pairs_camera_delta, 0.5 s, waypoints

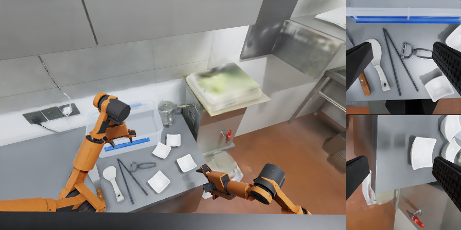R 127 286 735, -33 22 92, -37 -92 9, 73. L -234 134 770, -6 55 84, 96 -21 20, 73. Base. Camera 846, 0 -69 -73

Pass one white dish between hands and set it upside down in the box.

R: position x=+0 y=+0 z=+0 rotation rx=-0.1 ry=-0.1 rz=+0.1 | L: rotation rx=+0.0 ry=+0.0 rz=+0.0 | base forward=+14 left=+2 turn_left=-0.5
